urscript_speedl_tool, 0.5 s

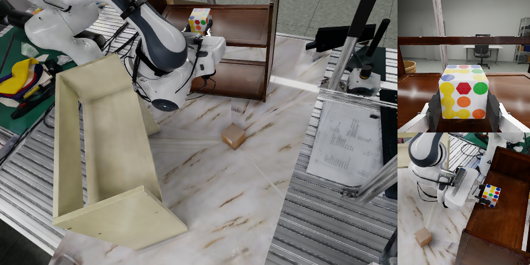R -75 463 696, 30 -1 96, 96 0 -30, 55. Camera 771, -15 84 53, 98 18 0

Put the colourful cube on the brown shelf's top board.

speedl(in_tool([-0.031, 0.000, 0.000, 0.00, 0.00, 0.00]), a=5)
rq_move(210)
